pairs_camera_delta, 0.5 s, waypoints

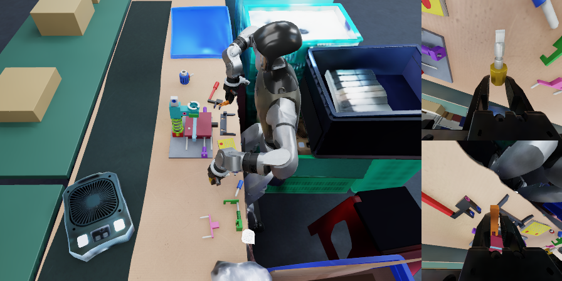R 82 -178 1258, -7 72 69, 57 60 -57, 13. L 7 144 1019, -27 53 81, 33 84 -44, 24. Camera 948, 0 -61 -79

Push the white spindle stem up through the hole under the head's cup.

R: position x=-31 y=+33 z=-61 rotation rx=-11.8 ry=+3.7 rz=+7.1 grip=-13 | L: position x=-20 y=-43 z=+22 rotation rx=+14.5 ry=-2.8 rz=-1.7 grip=-24
